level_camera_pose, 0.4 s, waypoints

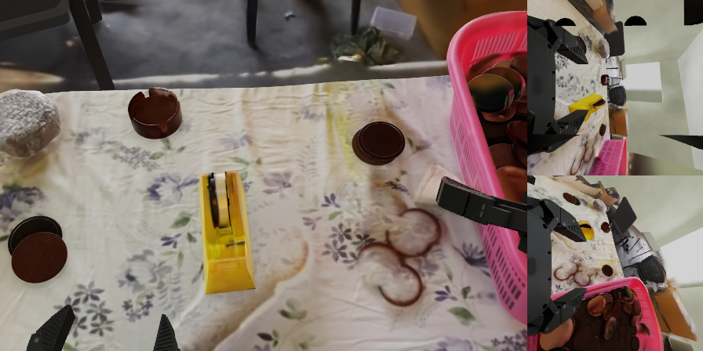R 243 539 319, -26 67 70, 94 34 3, 108. L -170 631 217, 10 23 97, 100 0 -10, 108. Camera 775, 0 85 53, 100 0 0
R561635330474567570594534503108 L458658304510523597600500490108

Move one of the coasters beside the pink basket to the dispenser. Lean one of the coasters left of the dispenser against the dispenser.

R534661348480583552591535479108
